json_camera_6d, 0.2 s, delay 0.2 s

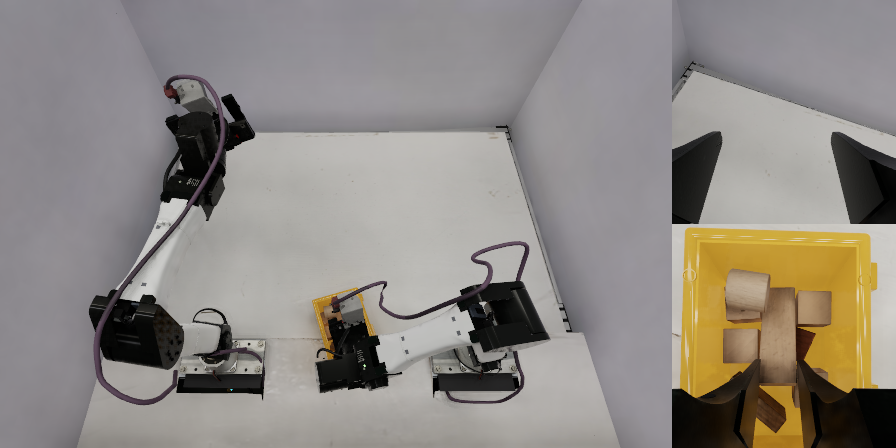R 26 267 899, -22 -31 93, 95 -27 13, 30. L -256 -224 825, -17 -77 61, 95 -30 -11, 92. Camera 963, 0 -50 -87
{"right": {"position": [0.026, 0.267, 0.899], "rotation": [-0.209, -0.912, -0.352, 0.953, -0.270, 0.134], "gripper": 0.030}, "left": {"position": [-0.256, -0.224, 0.825], "rotation": [-0.270, -0.563, -0.781, 0.948, -0.297, -0.113], "gripper": 0.092}}

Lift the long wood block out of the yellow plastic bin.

{"right": {"position": [0.026, 0.267, 0.899], "rotation": [-0.216, -0.910, -0.354, 0.951, -0.277, 0.133], "gripper": 0.000}, "left": {"position": [-0.256, -0.224, 0.825], "rotation": [-0.270, -0.563, -0.781, 0.948, -0.297, -0.113], "gripper": 0.089}}
